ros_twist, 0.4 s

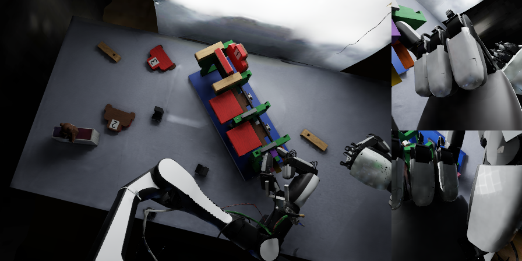R 446 -356 141, 32 -11 -94, -14 -99 7, 22, tips 44 98 70, 47 49 75, 26 78 11, 41 75 -2, 54 74 -18. L 373 -114 134, 60 48 -64, 66 -74 6, 14, tips 40 -91 73, 40 -50 75, 23 -72 15, 36 -75 1, 52 -72 -12. Camera 174 47 985, 24 6 -97, 25 -97 0

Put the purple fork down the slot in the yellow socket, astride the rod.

right_twist: {linear: {x: 0.000, y: 0.000, z: 0.000}, angular: {x: 0.00, y: 0.00, z: 0.00}}
right_gripper: {position: 0.021}
right_thumb: {thumb_x: 0.000, thumb_y: 0.000, thumb_z: 0.000}
right_index: {index_x: 0.000, index_y: 0.000, index_z: 0.000}
right_middle: {middle_x: 0.000, middle_y: 0.000, middle_z: 0.000}
right_ring: {ring_x: 0.000, ring_y: 0.000, ring_z: 0.000}
right_little: {little_x: 0.000, little_y: 0.000, little_z: 0.000}
left_twist: {linear: {x: 0.000, y: 0.002, z: 0.002}, angular: {x: 0.00, y: -0.02, z: 0.01}}
left_gripper: {position: 0.028}
left_thumb: {thumb_x: 0.000, thumb_y: 0.000, thumb_z: 0.000}
left_index: {index_x: 0.000, index_y: 0.000, index_z: 0.000}
left_middle: {middle_x: 0.000, middle_y: 0.000, middle_z: 0.000}
left_ring: {ring_x: 0.000, ring_y: 0.000, ring_z: 0.000}
left_little: {little_x: 0.000, little_y: 0.000, little_z: 0.000}
